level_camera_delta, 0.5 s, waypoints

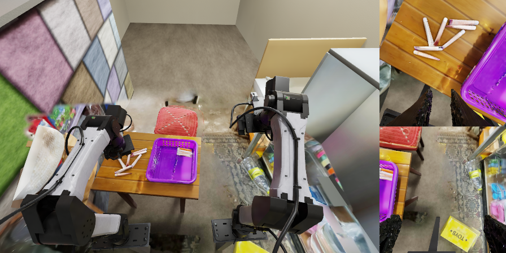R 236 503 413, -2 90 43, 100 1 4, 94. L -264 620 372, -9 98 19, 90 0 45, 24. Camera 810, 1 76 64, 100 -1 0

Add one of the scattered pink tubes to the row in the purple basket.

L459622498481429483500
